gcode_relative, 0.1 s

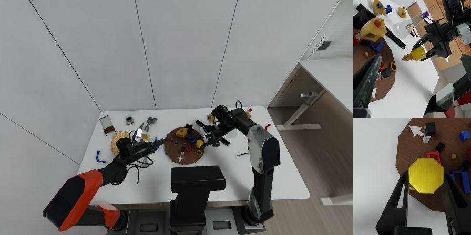R 293 -95 140, -14 70 -70, 96 27 8, 33. L 284 84 205, 51 -86 -10, -45 -37 81, 89. Camera -75 21 831, 62 0 -79, -3 -100 -2

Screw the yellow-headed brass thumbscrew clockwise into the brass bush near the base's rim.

T1 G91 G1 X-2.7 Y-3.2 Z-5.5 A0.1 B0.2 C3.5 S0.0
T2 G91 G1 X-2.6 Y3.3 Z-1.6 A2.6 B-3.1 C-1.0 S91.6
